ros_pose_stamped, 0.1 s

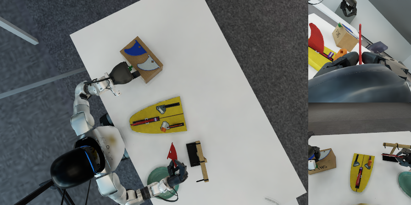R 294 -188 172, 15 99 7, 77 -17 62, 2, tips -20 77 118, -20 95 119, -53 48 55. L 266 255 196, 29 -7 -96, 94 -19 29, 0, tips 20 79 117, 25 96 115, 58 47 55. Camera 298 64 1049, 2 4 -100, 92 -40 0
right_pose: {position: {x: 0.2941, y: -0.1883, z: 0.1716}, orientation: {x: -0.342, y: -0.588, z: -0.683, w: 0.267}}
right_gripper: {position: 0.0023}
right_thumb: {thumb_x: -0.0201, thumb_y: 0.0769, thumb_z: 0.1184}
right_index: {index_x: -0.0202, index_y: 0.0951, index_z: 0.1193}
right_middle: {middle_x: -0.0534, middle_y: 0.0476, middle_z: 0.0549}
left_pose: {position: {x: 0.2660, y: 0.2553, z: 0.1956}, orientation: {x: 0.766, y: 0.626, z: 0.091, w: 0.118}}
left_gripper: {position: 0.0000}
left_thumb: {thumb_x: 0.0201, thumb_y: 0.0787, thumb_z: 0.1169}
left_index: {index_x: 0.0248, index_y: 0.0956, index_z: 0.1147}
left_middle: {middle_x: 0.0580, middle_y: 0.0470, middle_z: 0.0553}

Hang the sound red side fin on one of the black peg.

right_pose: {position: {x: 0.2972, y: -0.1937, z: 0.1635}, orientation: {x: -0.356, y: -0.517, z: -0.700, w: 0.341}}
right_gripper: {position: 0.0000}
right_index: {index_x: -0.0203, index_y: 0.0953, index_z: 0.1194}
left_pose: {position: {x: 0.2659, y: 0.2552, z: 0.1954}, orientation: {x: 0.765, y: 0.626, z: 0.092, w: 0.118}}
left_thumb: {thumb_x: 0.0201, thumb_y: 0.0789, thumb_z: 0.1168}
left_index: {index_x: 0.0249, index_y: 0.0957, index_z: 0.1148}
